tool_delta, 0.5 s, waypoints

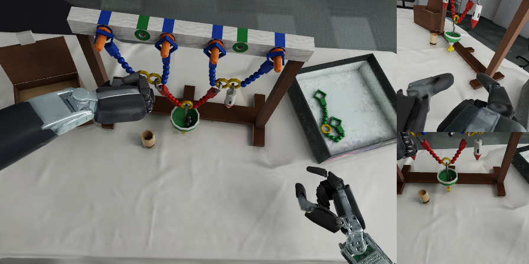R 263 610 171, -73 21 65, 60 -25 76, 33, tips 9 15 127, 9 77 144, -2 35 87, -18 32 83, -36 29 82. L -75 547 339, 39 52 76, 87 7 -49, 19, tips -8 12 126, -5 63 143, 4 33 85, 21 31 80, 37 31 78. Camera 757, 6 91 41, 100 -7 0

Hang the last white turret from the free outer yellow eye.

R500500500500500500507t500500500i500500500l500500500 L505497512496497494481t500499500i500500500m500500500l500500500
